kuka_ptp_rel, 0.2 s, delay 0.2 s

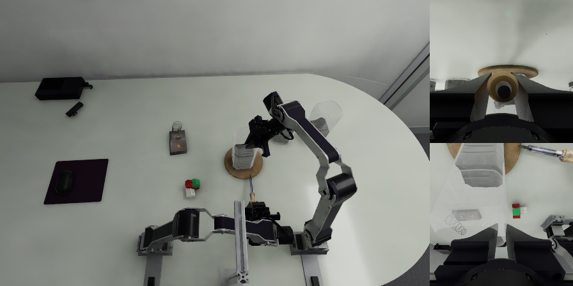R joints 20 104 94 -68 -35 -70, 318 -64 219, -5 59 -81, -100 -8 1, 10. L joints -90 125 81 -46 -50 -90, 141 -93 62, 77 0 -64, -1 100 -1, 24. Camera -127 41 989, 51 2 -86, 0 -100 -2

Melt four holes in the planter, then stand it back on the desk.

R: PTP_REL {A1 0.02, A2 -0.11, A3 -0.19, A4 0.23, A5 0.02, A6 0.05}
R: GRIP(0.0)
L: GRIP(0.0)
